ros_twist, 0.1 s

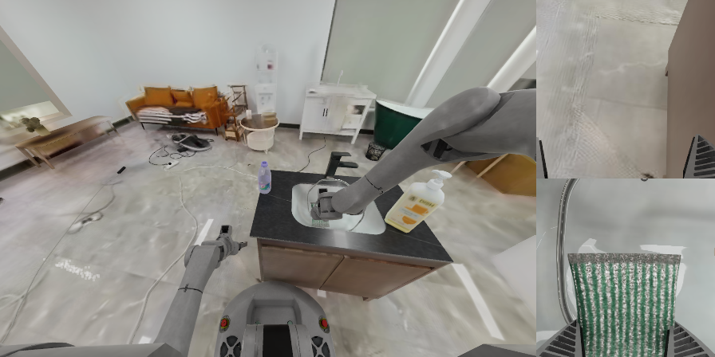R 536 -244 -43, 49 -21 -85, -13 -98 17, 70. L 447 211 -182, 51 -3 -86, -1 -100 3, 119. Base. Camera 52 26 640, 75 0 -66, 0 -100 0

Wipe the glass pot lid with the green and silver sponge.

right_twist: {linear: {x: 0.063, y: -0.016, z: 0.049}, angular: {x: 0.04, y: 0.11, z: -0.03}}
right_gripper: {position: 0.066}
left_twist: {linear: {x: 0.000, y: 0.000, z: 0.000}, angular: {x: 0.00, y: 0.00, z: 0.00}}
left_gripper: {position: 0.119}
cmd_vel: {linear: {x: 0.000, y: 0.000}, angular: {z: 0.00}}
